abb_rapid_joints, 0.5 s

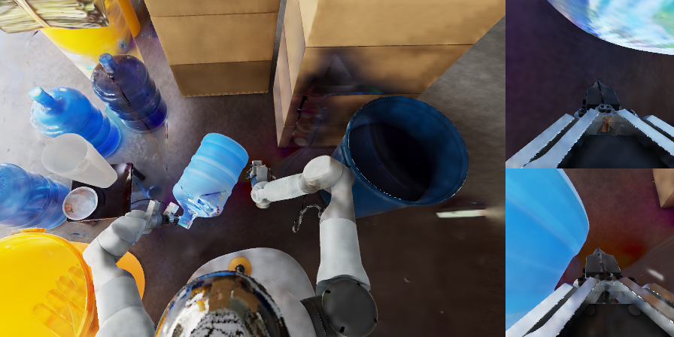R joints -168 -70 71 74 141 32 27, 578 -154 150, 69 1 -73, -15 -98 -15, 0. L joints 5 -65 124 -33 -121 -2 49, 403 221 32, 2 -61 -79, -55 -67 50, 0. Camera 141 -37 1352, 33 -9 -94, -22 -98 2
T_ROB_R: MoveAbsJ [-168.2,-69.7,70.7,74.0,140.5,32.5,26.7], vmax, fine, tool0;
T_ROB_R: g_MoveTo 0.0;
T_ROB_L: MoveAbsJ [4.7,-65.5,123.8,-33.0,-121.1,-2.3,49.2], vmax, fine, tool0;
T_ROB_L: g_MoveTo 0.0;

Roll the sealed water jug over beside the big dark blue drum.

T_ROB_L: MoveAbsJ [7.9,-67.3,123.0,-27.9,-121.4,-1.6,54.6], vmax, fine, tool0;
